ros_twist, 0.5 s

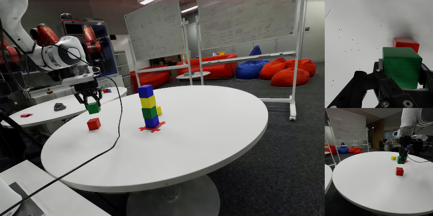R 470 201 118, 1 -1 -100, -65 76 -1, 51. Camera 40 -568 319, 76 57 -32, 54 -82 -17

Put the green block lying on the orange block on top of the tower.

twist: {linear: {x: 0.078, y: -0.226, z: 0.136}, angular: {x: 0.00, y: 0.00, z: -0.78}}
gripper: {position: 0.011}
